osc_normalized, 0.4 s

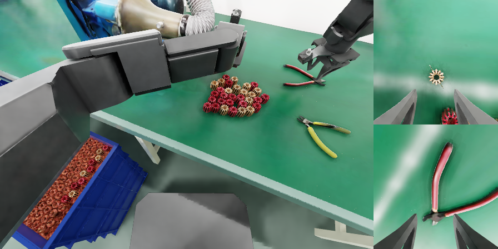R 623 -406 60, 3 -13 -99, 97 26 0, 45. L 678 -105 66, 59 -19 -79, -31 -95 -1, 47. Base. Camera 220 24 407, 50 0 -87, 1 -100 0

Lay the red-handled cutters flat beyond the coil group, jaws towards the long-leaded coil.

[0.034, 0.000, -0.010, 0.002, -0.042, 0.010, 0.24, 0.084, -0.020, -0.017, 0.002, -0.021, 0.001, 0.04, 0.000, 0.000, 0.000]
